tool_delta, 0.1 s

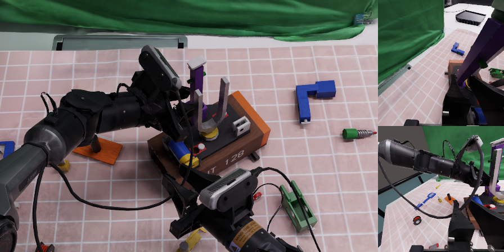R -19 706 310, -69 13 71, 71 32 63, 31. L 1 721 462, 73 51 46, 53 0 -85, 27. Camera 861, 0 87 49, 100 0 0

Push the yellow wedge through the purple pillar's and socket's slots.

R500500500500500500501 L500500500500500500501
